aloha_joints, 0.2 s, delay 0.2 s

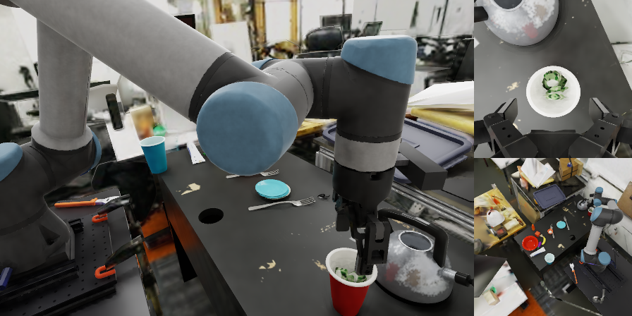R joints -233 -59 91 -121 -90 -22, 499 -439 141, 0 1 -100, -52 -86 -1, 85. Camera 206 -642 462, 42 80 -43, 87 -49 -9
[-4.067, -1.031, 1.580, -2.112, -1.568, -0.382, 1.00]

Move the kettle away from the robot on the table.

[-4.067, -1.053, 1.568, -2.086, -1.569, -0.346, 1.00]
